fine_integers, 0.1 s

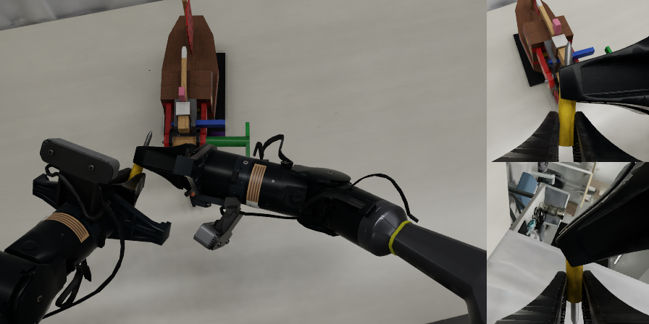R 315 104 277, 39 91 -9, -23 20 95, 11. L 291 128 272, 61 -40 -68, -49 -87 6, 11. Camera 76 18 904, 33 -4 -94, -13 -99 0
31509,10408,27715,1153,20310,17393,1094,29062,12772,27187,25877,-6493,10948,1102

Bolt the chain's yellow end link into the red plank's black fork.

31509,10403,27710,1166,20329,17380,2280,29064,12794,27210,25878,-6470,10943,0
